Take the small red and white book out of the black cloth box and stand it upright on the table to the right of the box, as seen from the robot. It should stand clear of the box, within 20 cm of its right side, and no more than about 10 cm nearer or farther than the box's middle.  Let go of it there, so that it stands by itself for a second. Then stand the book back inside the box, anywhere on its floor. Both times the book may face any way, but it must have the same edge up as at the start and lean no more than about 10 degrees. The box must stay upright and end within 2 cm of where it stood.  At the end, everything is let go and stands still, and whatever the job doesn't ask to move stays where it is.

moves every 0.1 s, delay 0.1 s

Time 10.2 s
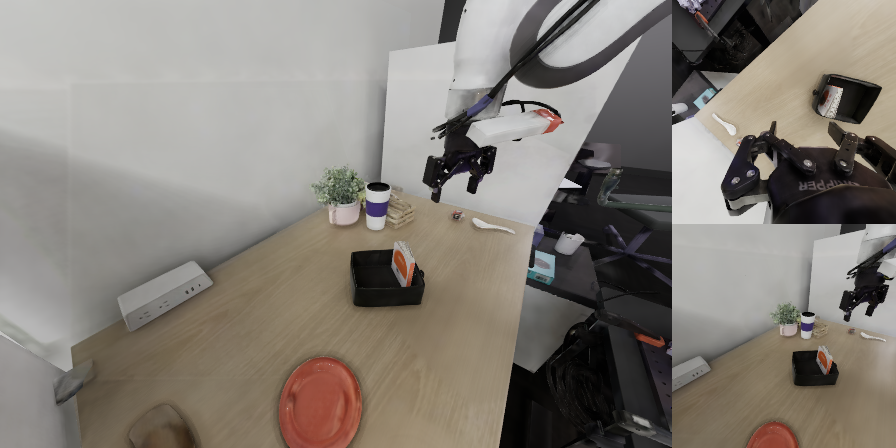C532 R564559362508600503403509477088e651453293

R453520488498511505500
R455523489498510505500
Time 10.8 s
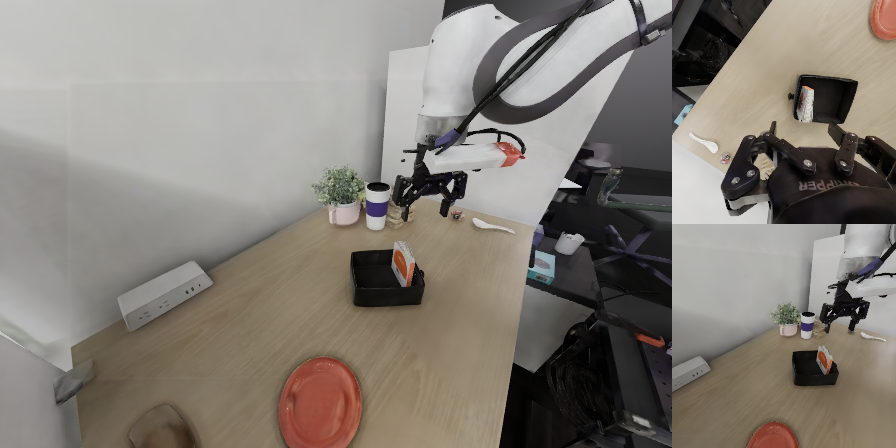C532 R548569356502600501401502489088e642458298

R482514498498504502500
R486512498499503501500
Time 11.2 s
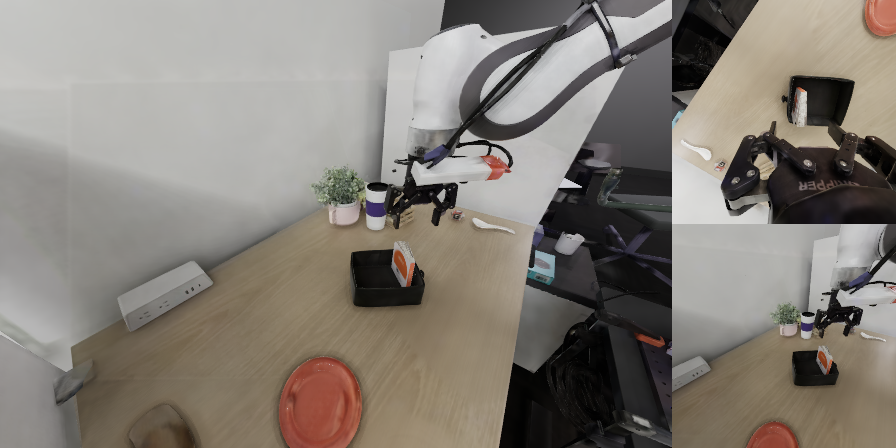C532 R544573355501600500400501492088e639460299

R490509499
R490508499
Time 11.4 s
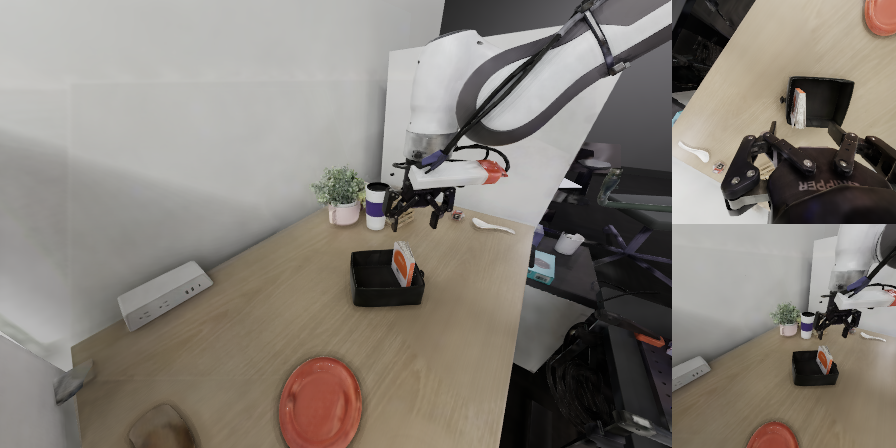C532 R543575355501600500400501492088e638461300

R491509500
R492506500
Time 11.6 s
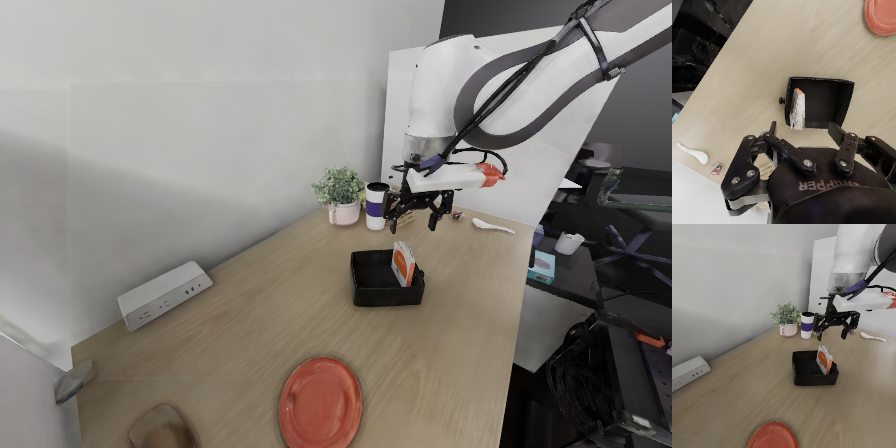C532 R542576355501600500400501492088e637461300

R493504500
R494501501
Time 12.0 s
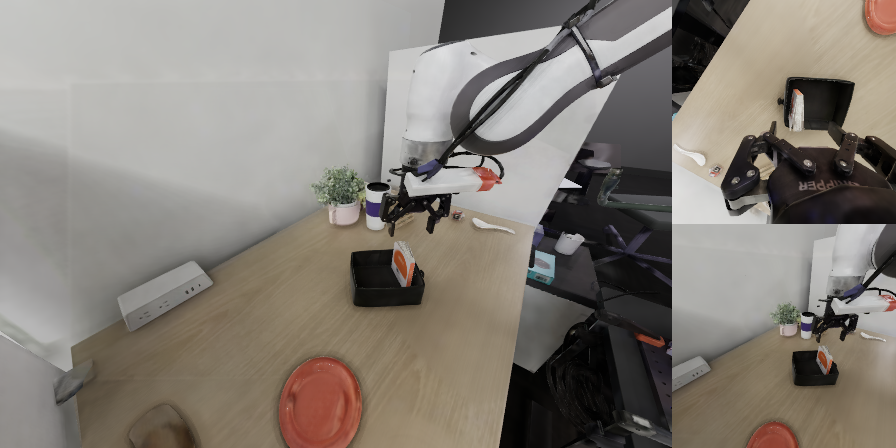C532 R541577355501600500400501492088e636462301

R496500500
R497500500
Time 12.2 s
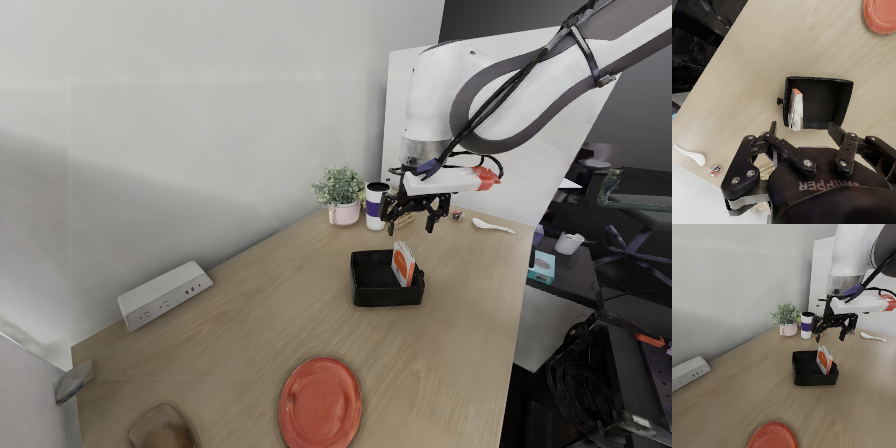C532 R541577355501600500400501493088e636462301

hold
hold
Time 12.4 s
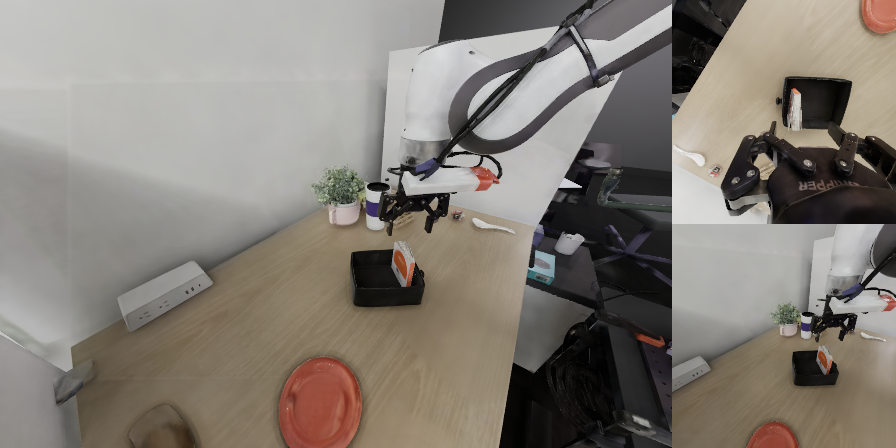C532 R540577355500600500400500493088e636462301

hold
hold
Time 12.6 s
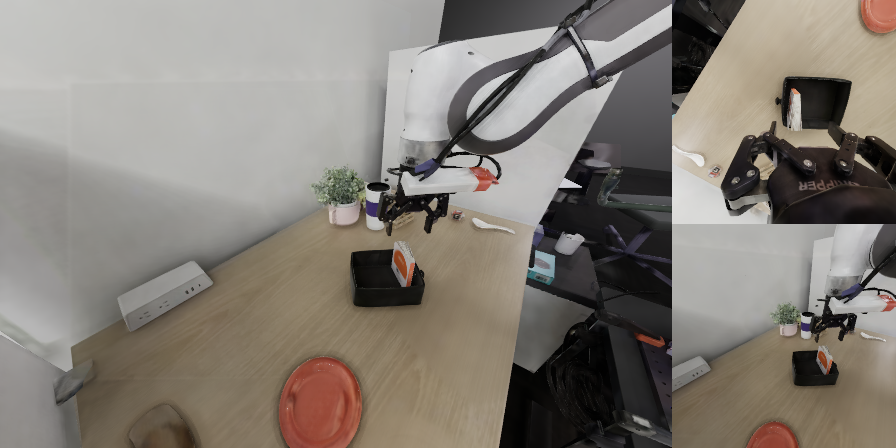C532 R540577355500600500400500493088e636463301

hold
R502509500500500500478
R503519501500500500478
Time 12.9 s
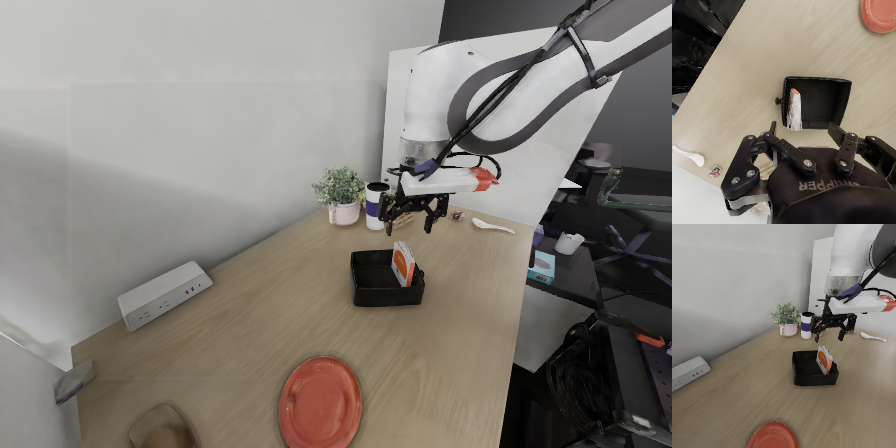C532 R540577355500600500400500493087e635463301

R503529501500500500481
R504534501500501500491
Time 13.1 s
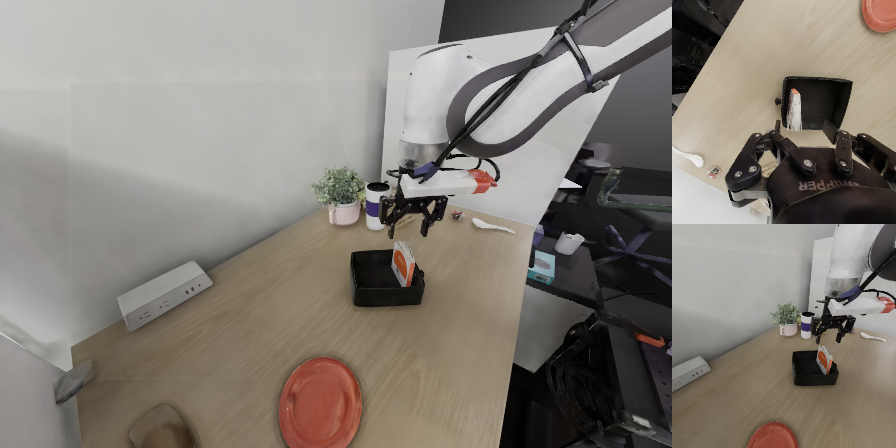C532 R540579355500600500400500493071e635463302

R506533501
R506525501
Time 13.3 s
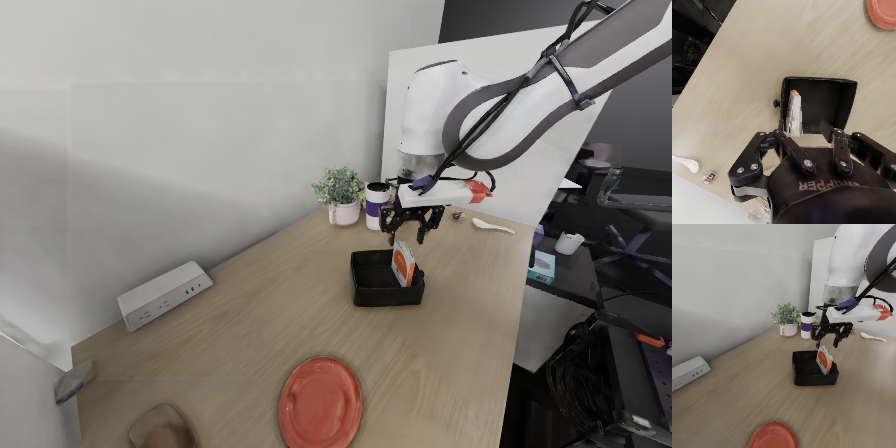C532 R539584354500600499400500494066e633465303

R507519502
R507514503
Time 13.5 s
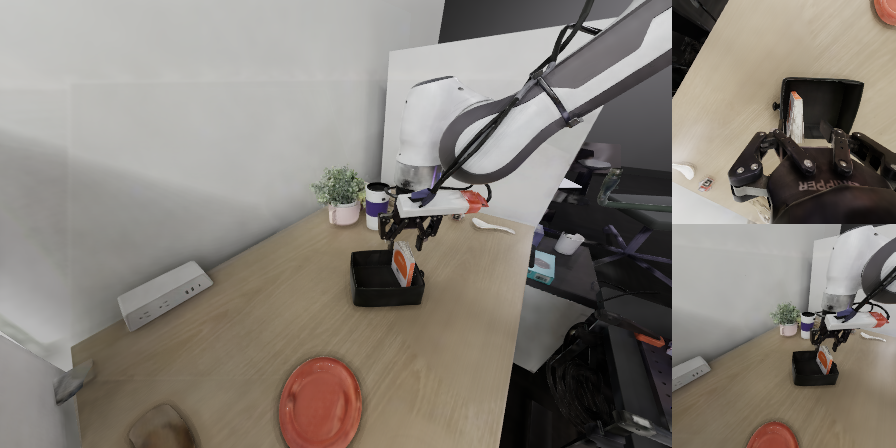C532 R539589354500600499400500494066e632466304

R507512503
R507511503
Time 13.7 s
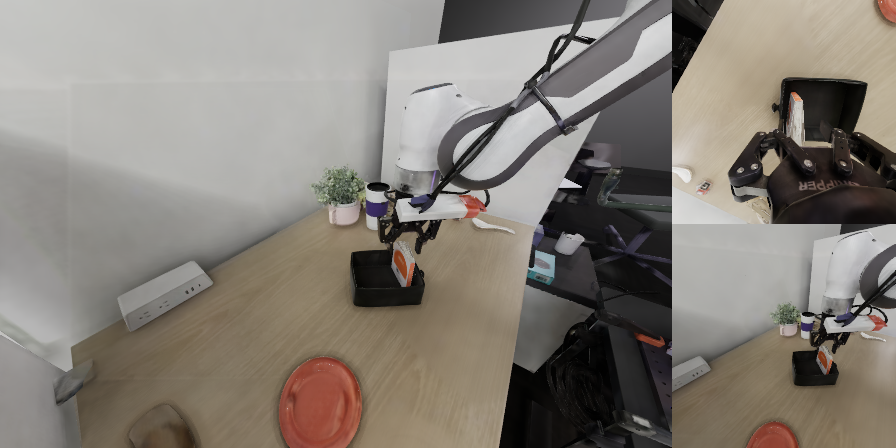C532 R539591354500600499400500494066e631467304

R507511503
R507511503
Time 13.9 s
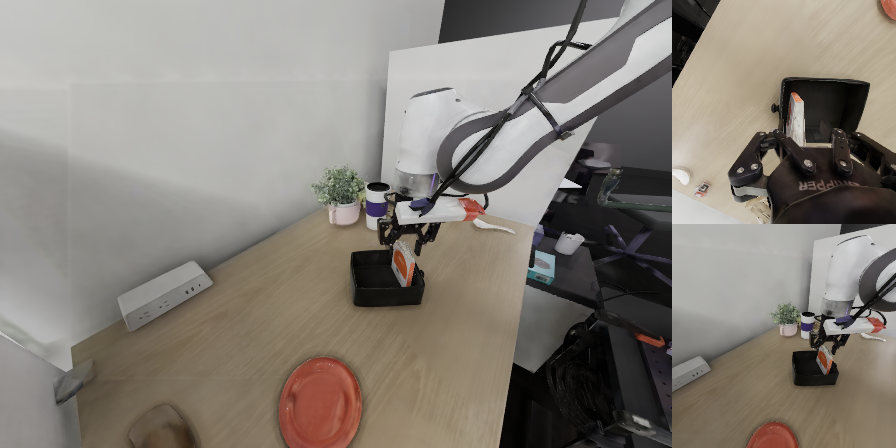C532 R539592354500600499400500495066e631468305

R508511503
R508509503
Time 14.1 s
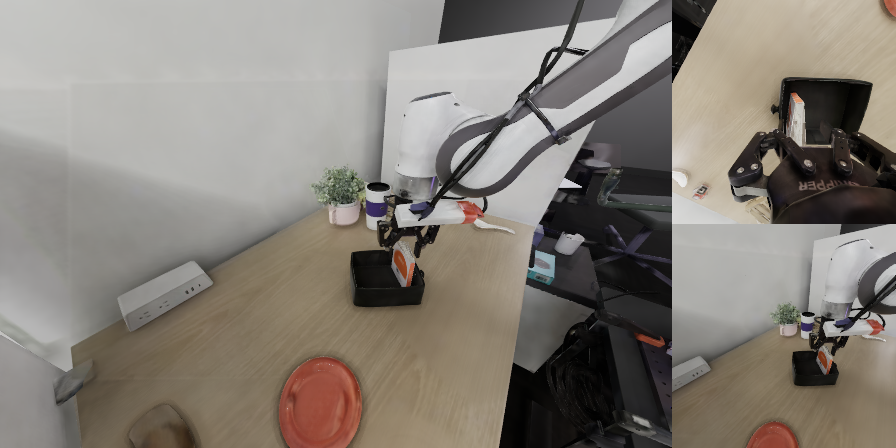C532 R539594354500600498400500495066e630468305

R508506503501500500460
R508503503501500500460
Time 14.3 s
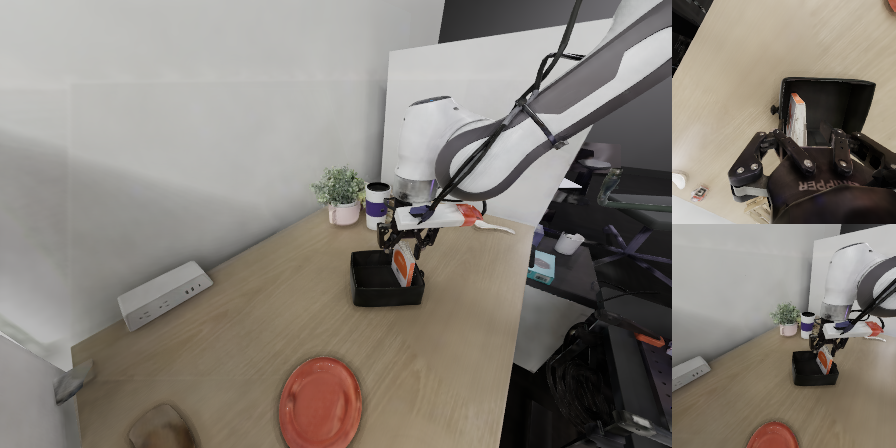C532 R539595354500600498400500495065e630469305

R507501503502500500460
R508500503502500500460
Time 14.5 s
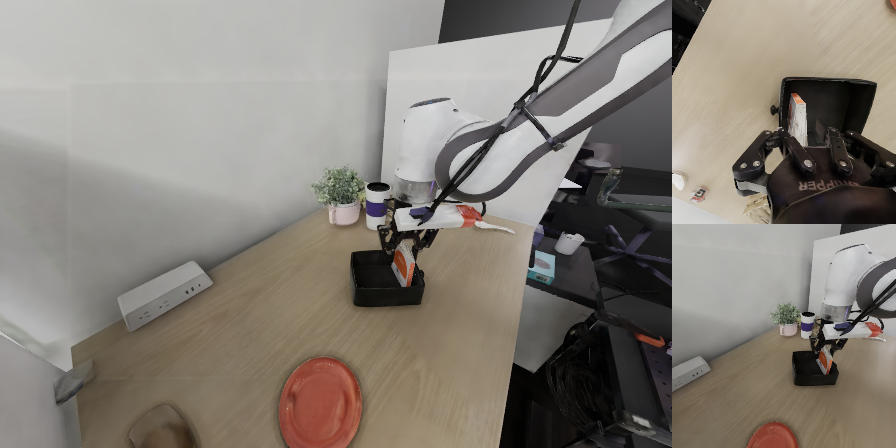C532 R539595354500600498400500495049e629469306

R508501502501500499460
R508500501501499499467
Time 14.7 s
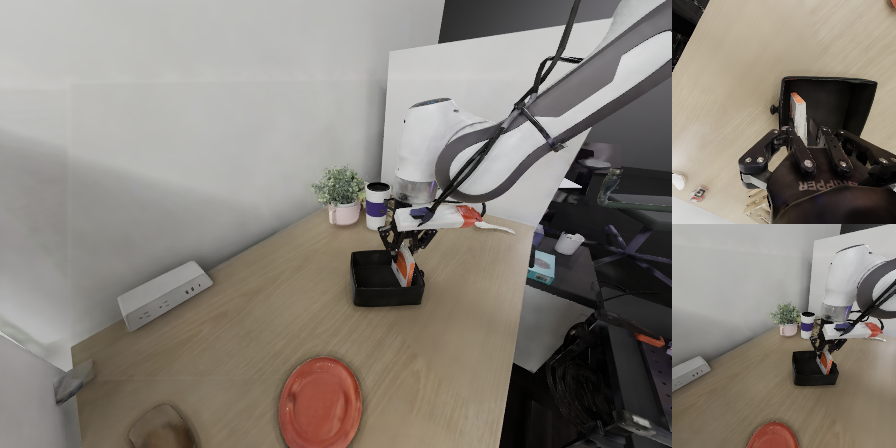C532 R539596355499600499400499495029e629469306

R506499500501499499477
R504497499501499500486
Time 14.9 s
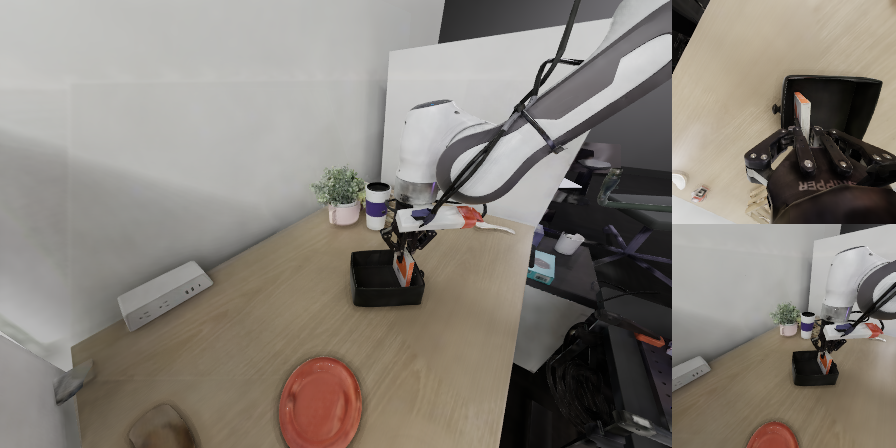C532 R540596355500600499400500495014e630469306

R503497499500500500486
R502497499500500500486
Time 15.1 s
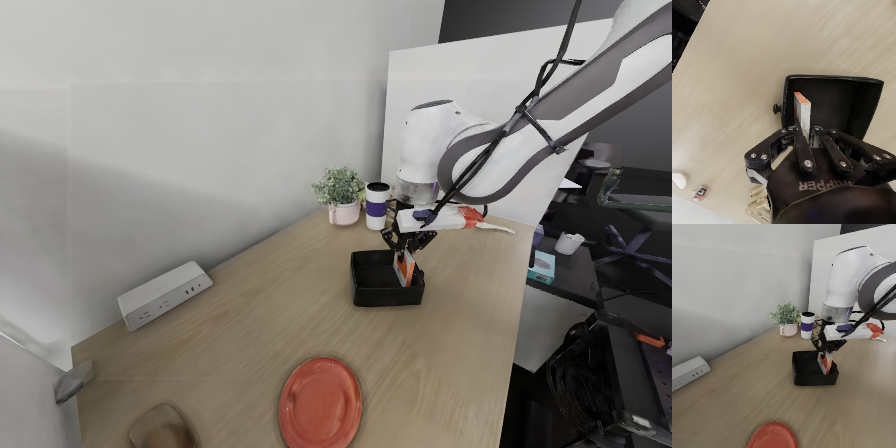C532 R541596355500600500400500494014e630469306

R501497500
R500498500
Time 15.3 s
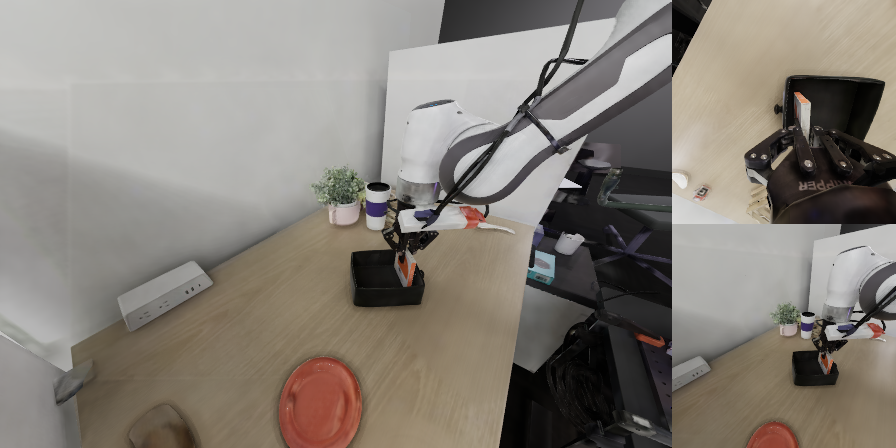C532 R541596355500600500400500494014e630468305

R499498500
hold
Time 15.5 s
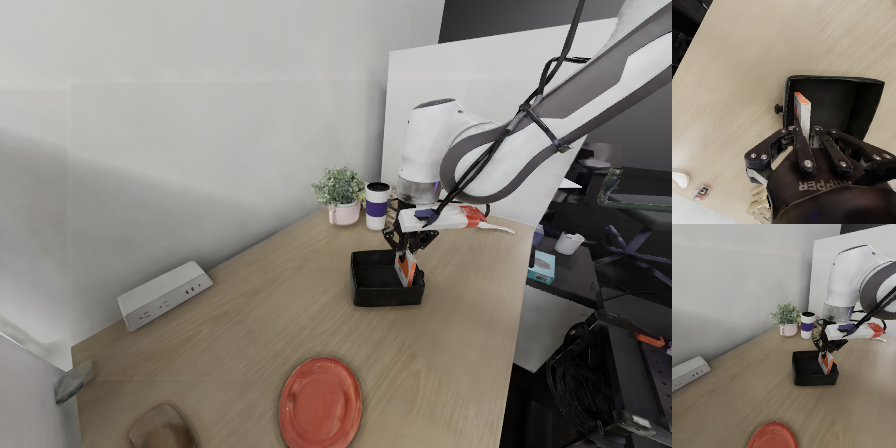C532 R541596355500600500400500494014e630468305

hold
hold
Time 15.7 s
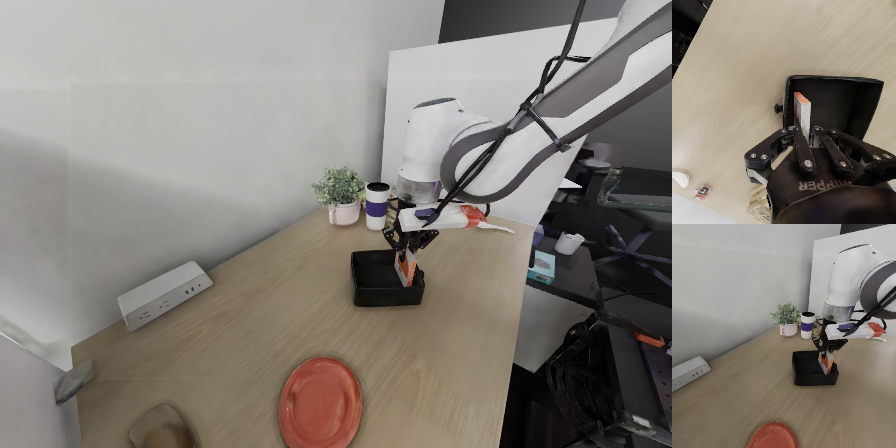C532 R541595355500600500400500494014e630468305

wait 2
R499489499
R499478498
R500463497
R501452495
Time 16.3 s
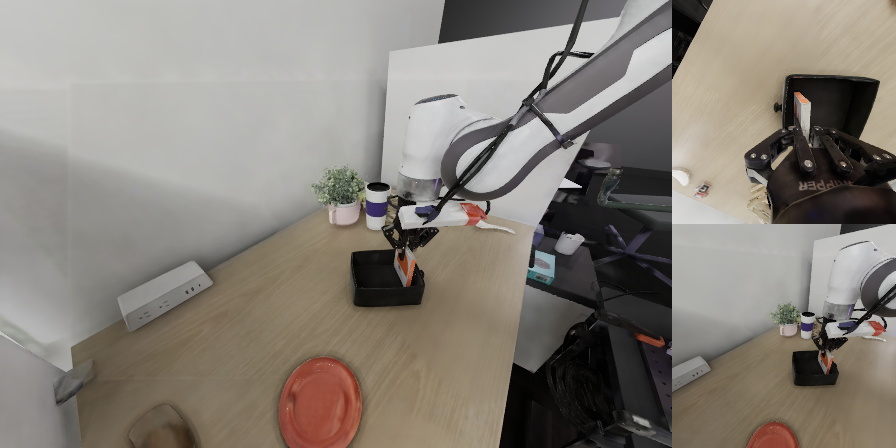C532 R541593355499600500400499494014e631467304

R502446494
R501445493
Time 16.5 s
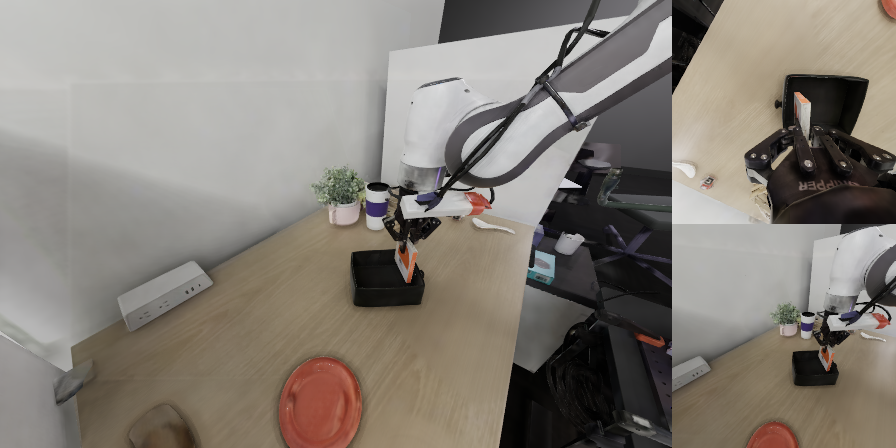C532 R541586355499600501400499494014e633465303

R500461493
R499478494
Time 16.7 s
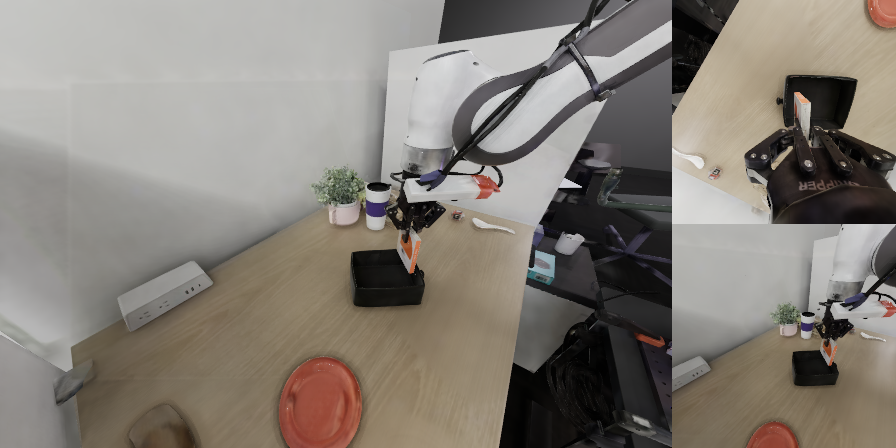C532 R541578355499600502400499494014e636462300

R499493495
R498502496497500499490
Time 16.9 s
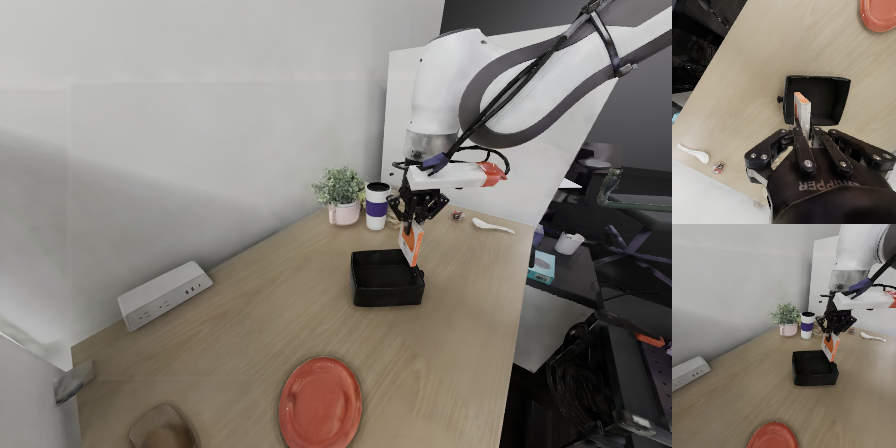C532 R542574355499600502400499495014e638460299

R497503497
R496502499
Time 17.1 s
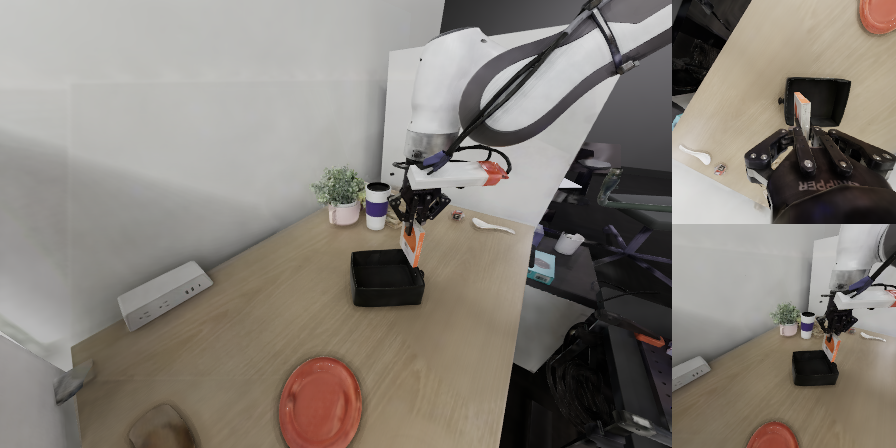C532 R542574354500600501400500495014e638460299

R496501500
R496501502
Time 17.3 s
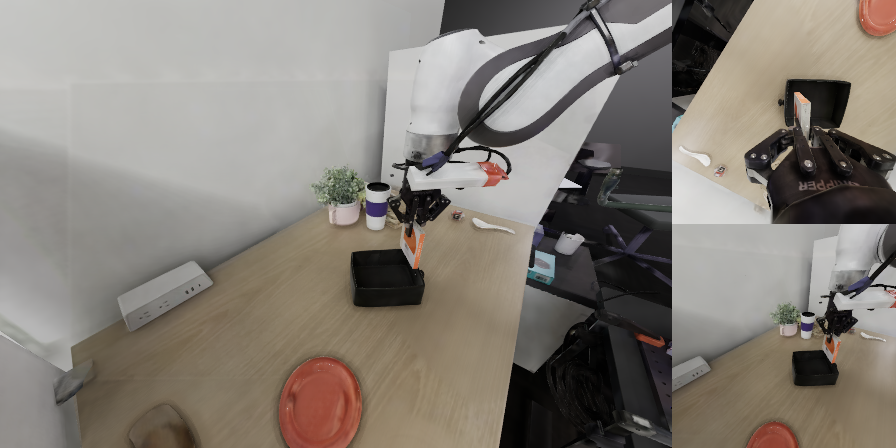C532 R542575353500600500400500495014e638461299

R498500502
R499500502
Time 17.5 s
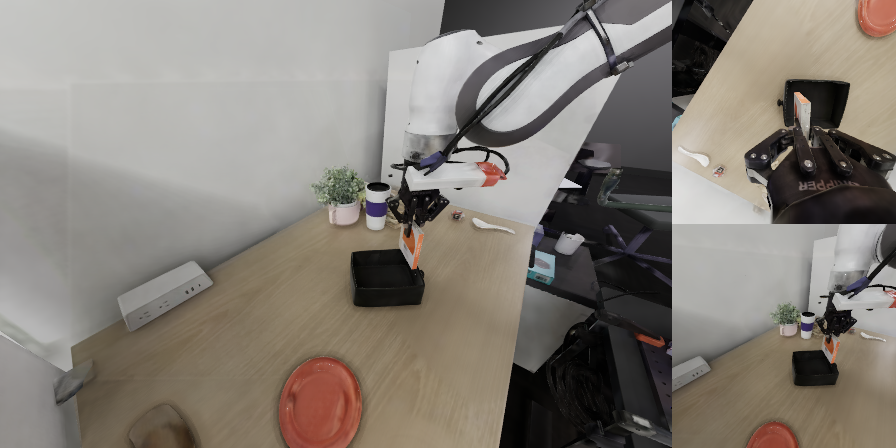C532 R541575353500600500400500495014e637461299

hold
hold
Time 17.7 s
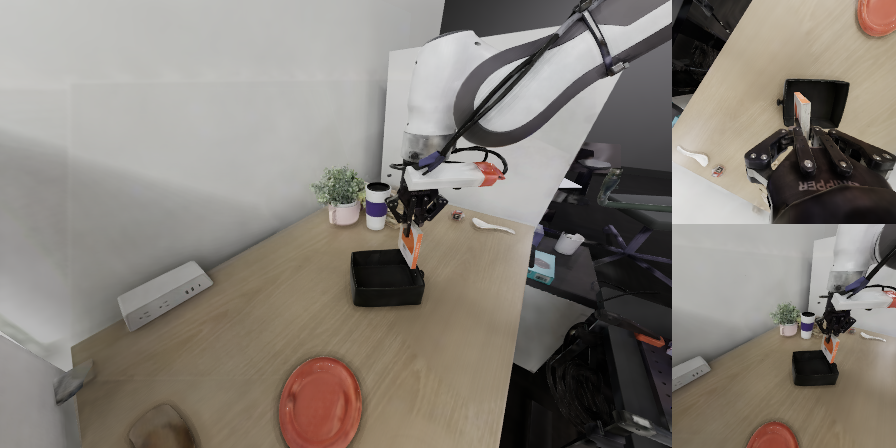C532 R541575354500600500400500494014e637461300

hold
hold
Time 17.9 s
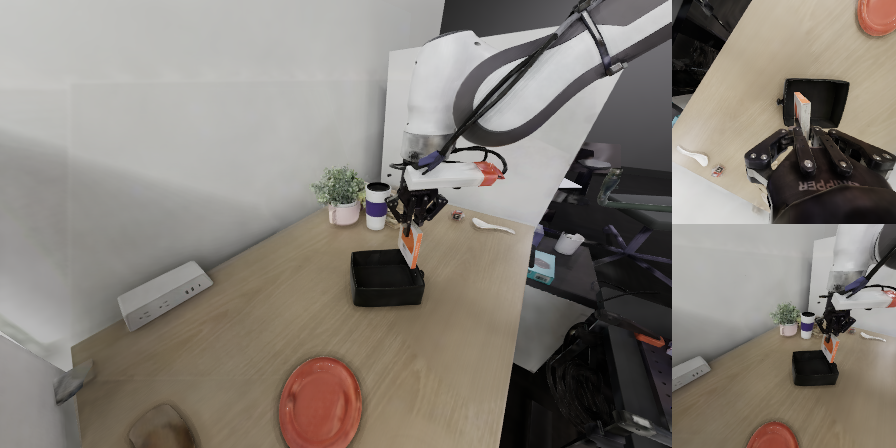C532 R541575354500600500400500494014e637461300

hold
R505500509
R510500518
R516500531
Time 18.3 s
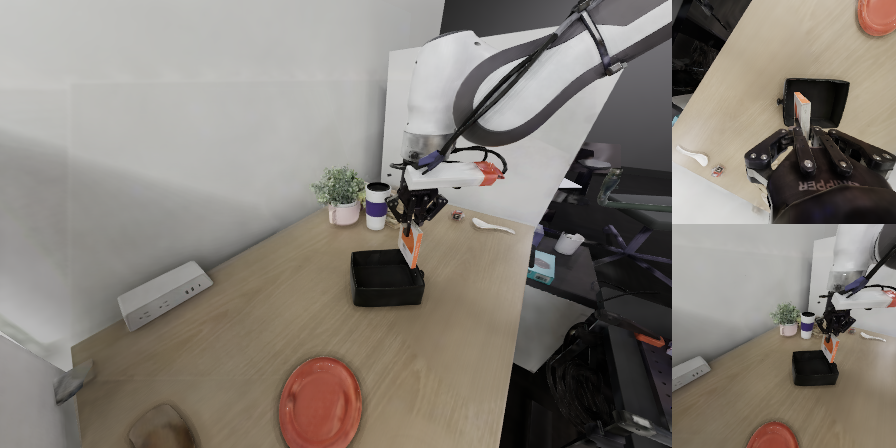C532 R541575354500600500400500494014e637461300

R519500540
R516500535
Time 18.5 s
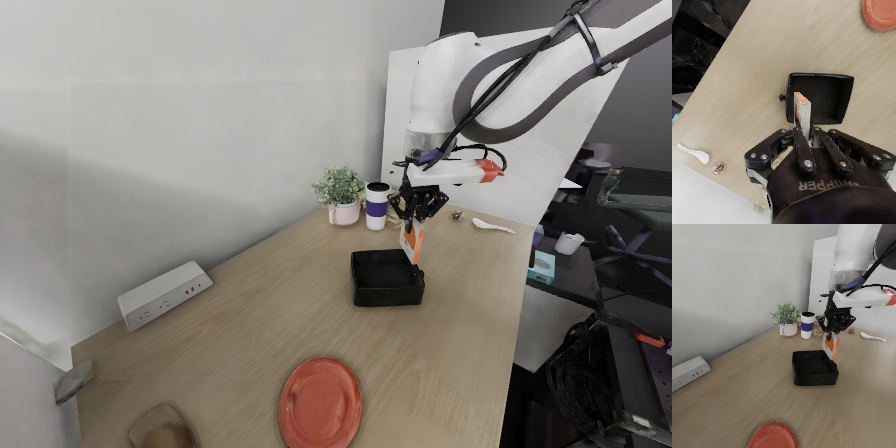C532 R544575359500600499400500494014e638461301

R516501537
R516501537
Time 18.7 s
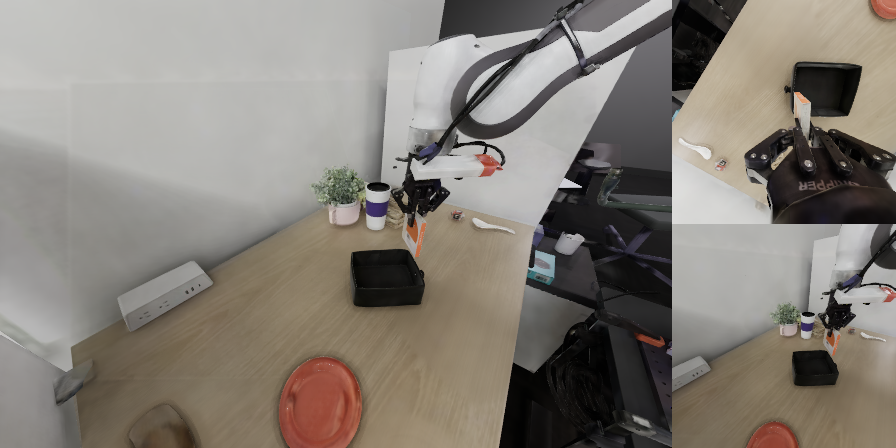C532 R547574365500600499400500495014e639462303

R516501538
R518502541
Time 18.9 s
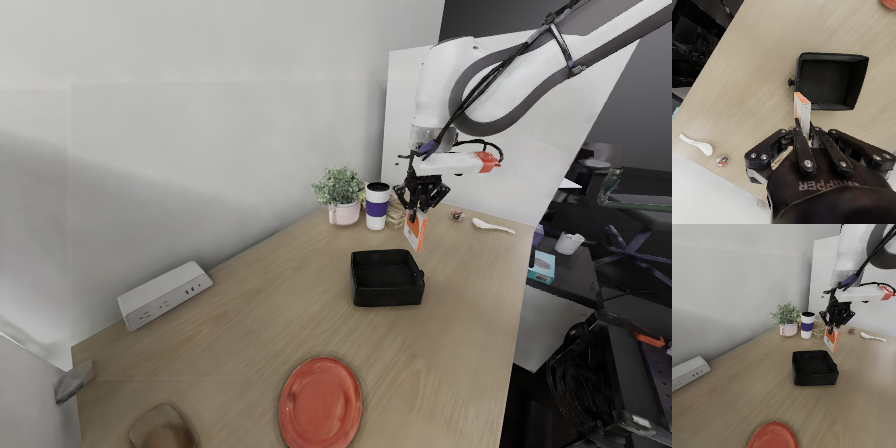C532 R549575370500600499400500494014e639462305

R519503544
R518504542
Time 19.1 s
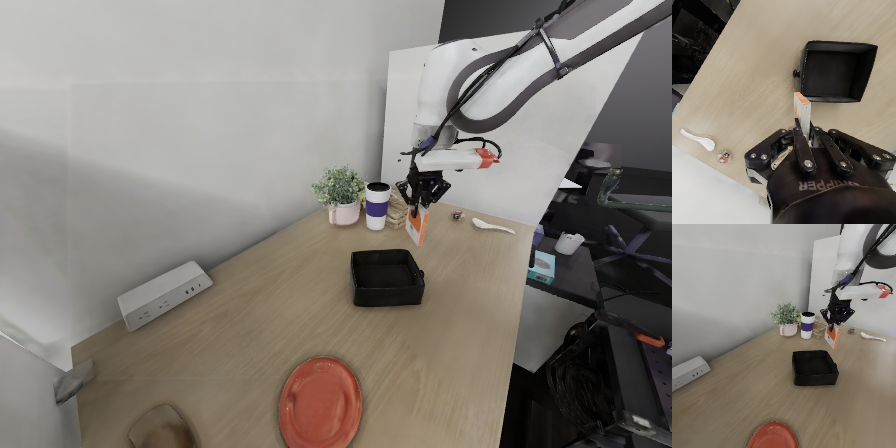C532 R552575376500600499400500494014e639463307

R515516537
R512527532
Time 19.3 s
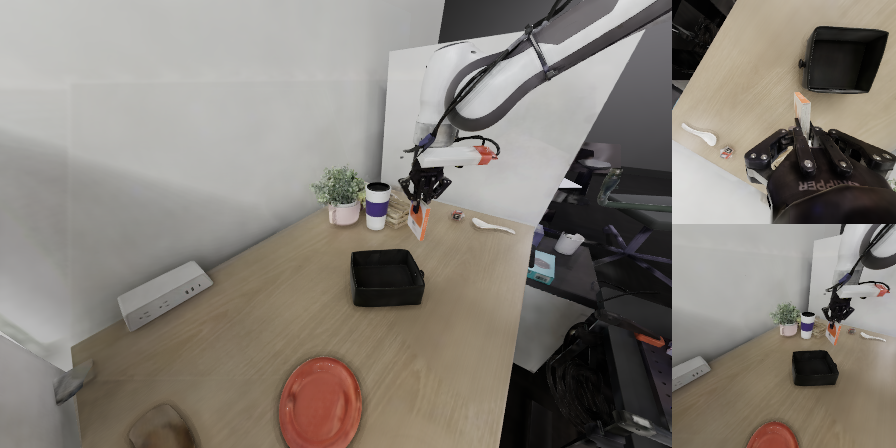C532 R556575382500600499400500495014e640464309

R508533525
R503538519
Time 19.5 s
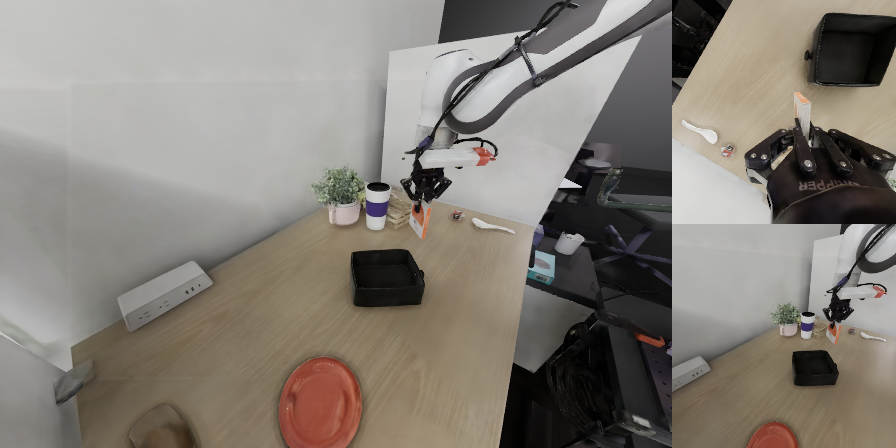C532 R558578386500600498400500495014e639466311

R499537514
R497534510
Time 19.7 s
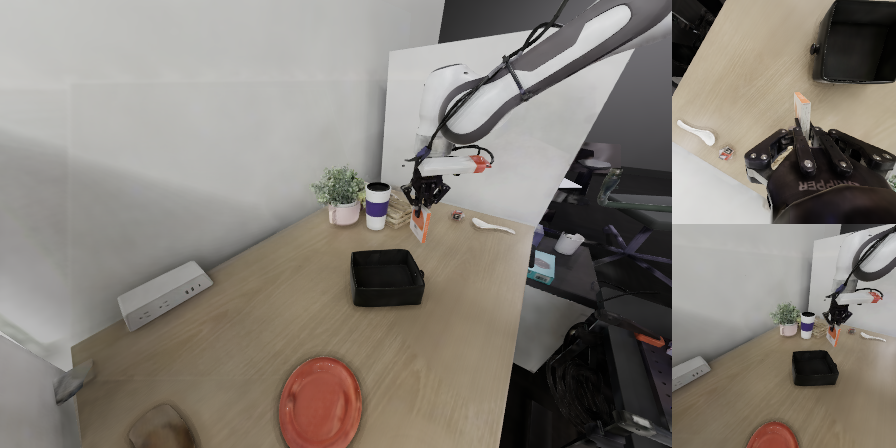C532 R560584388501600497400501495014e638468314

R496527509
R496521508503500501490
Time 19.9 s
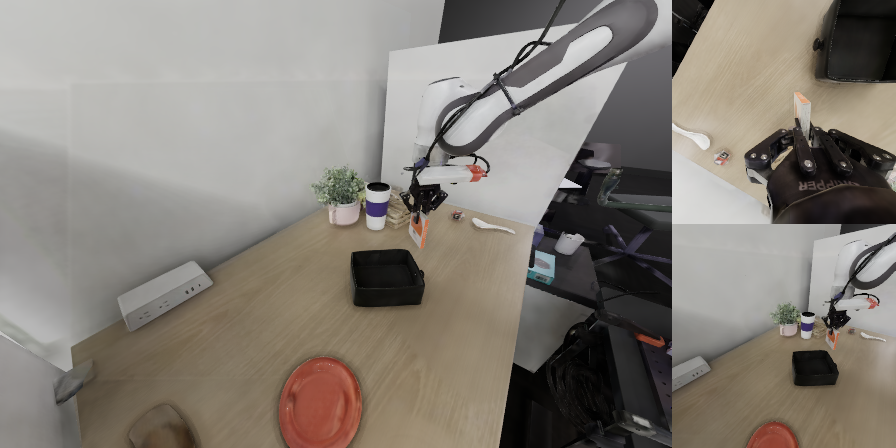C532 R559589388501600497400501495014e636470315

R497517508503500501490
R497514507503500501490
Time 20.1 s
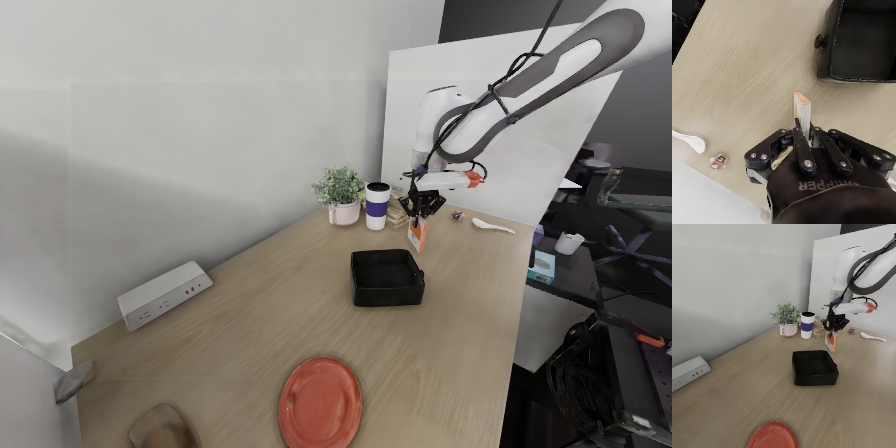C532 R559592388501600497400501495014e636472317

R498512507503500501490
R498511507503500501490
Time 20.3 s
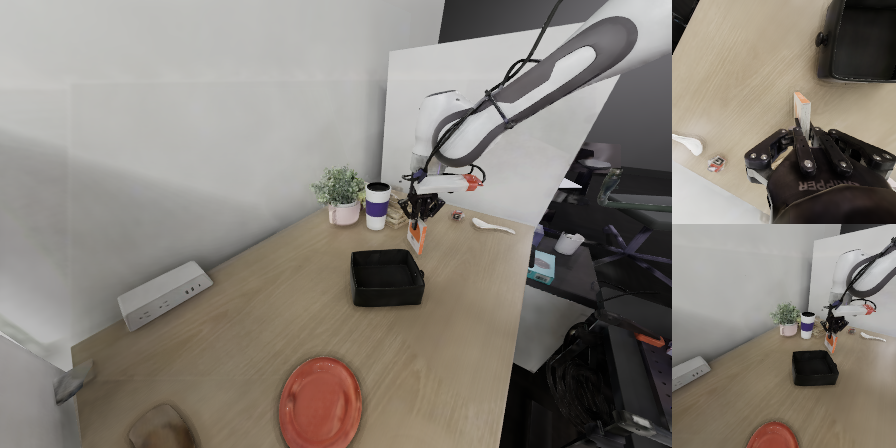C532 R559594388501600497400501495014e635472317

R498511507503500501490
R498511507503500501490
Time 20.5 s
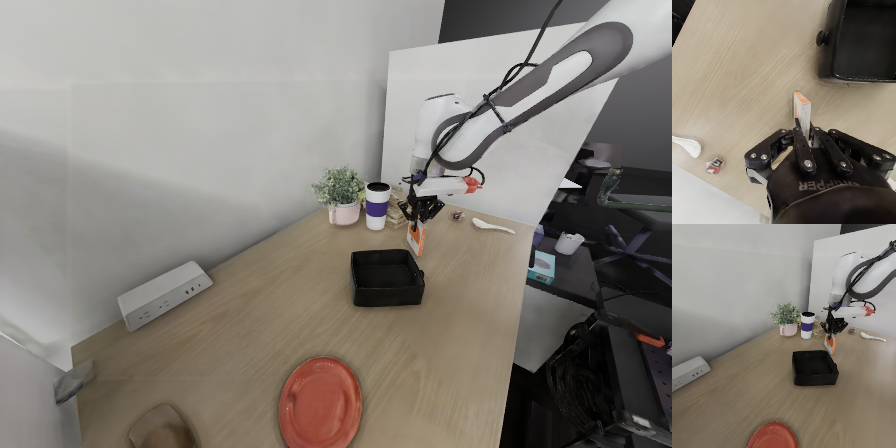C532 R559596389501600497400501495014e635473318

R498510507503500501490
R498507507503500501490
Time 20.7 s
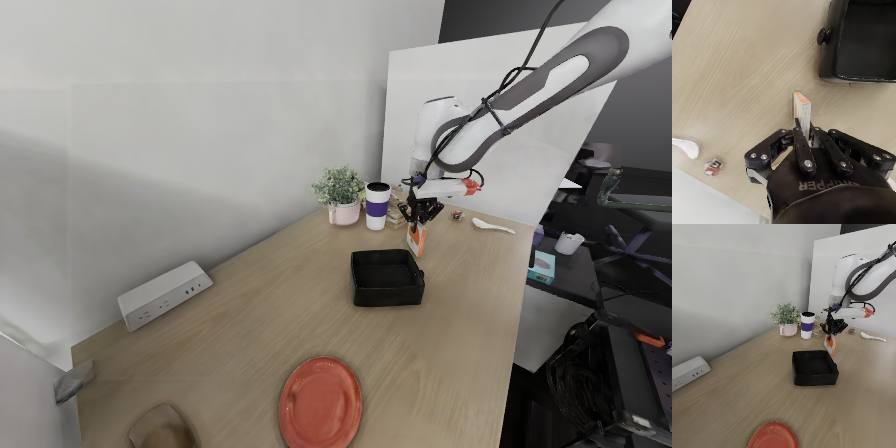C532 R559597389501600497400501495014e634474318

R498505507503500501490
R499502507503500501490
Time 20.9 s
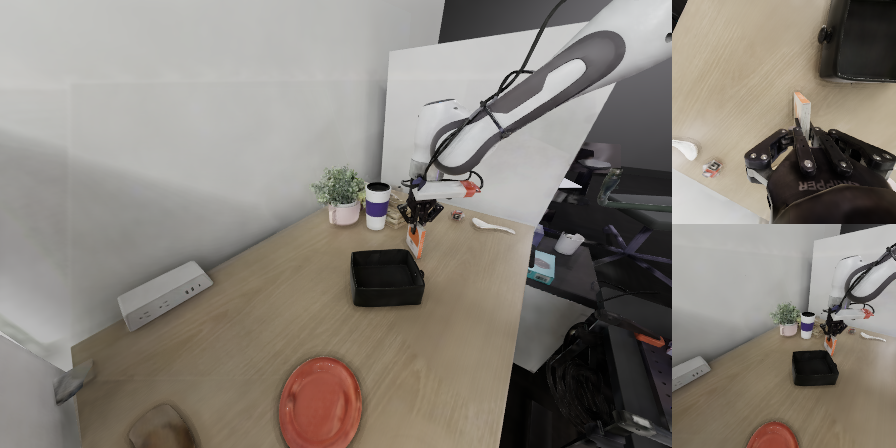C532 R559598389501600497400501495014e634474318

R499501507503500501490
R499501506503500501490
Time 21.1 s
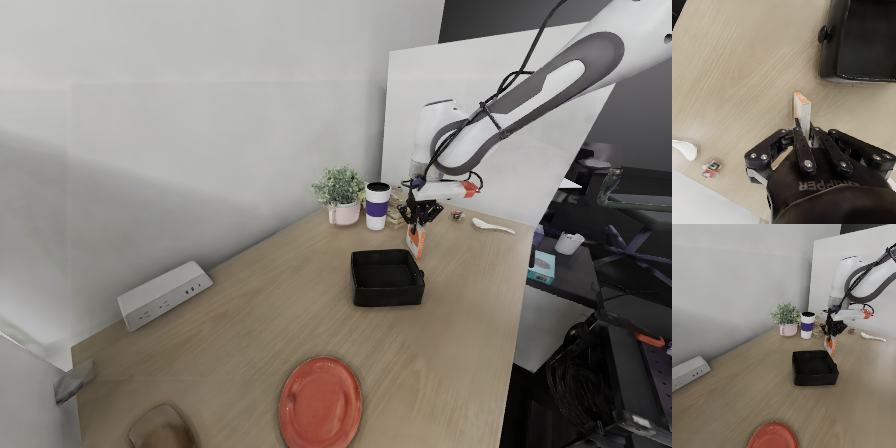C532 R559598389501600497400501495014e634474318

R499501506503500501490
R499502504
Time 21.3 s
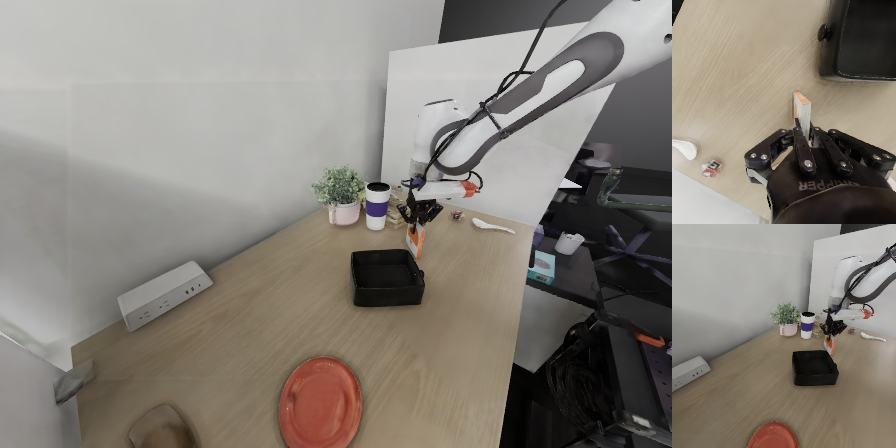C532 R559598389500600498400500495014e634474318

R500502502
hold
